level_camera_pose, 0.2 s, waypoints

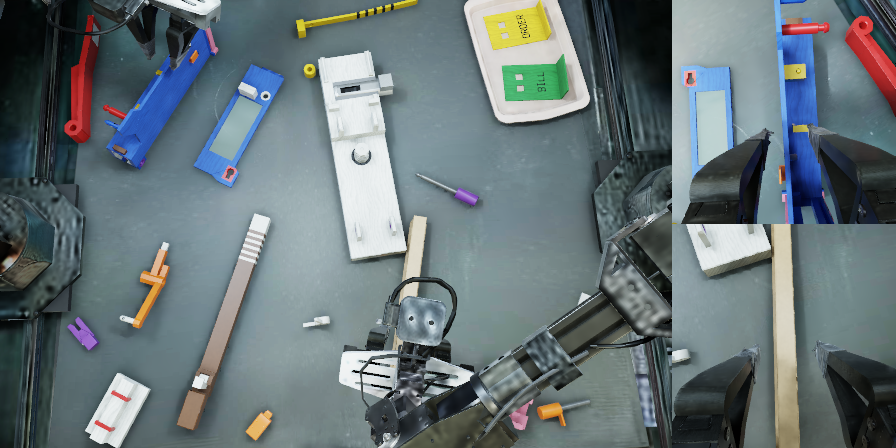R 85 799 57, 11 79 61, 99 -2 -16, 39. L -244 759 428, -24 83 -50, -89 1 45, 26. Camera 874, -1 97 24, 100 1 0
R521700264511579561599498484039 L439690357476583450411501545026

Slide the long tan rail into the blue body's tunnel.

R522702264512577563599499484040 L439690357475583450411501545026
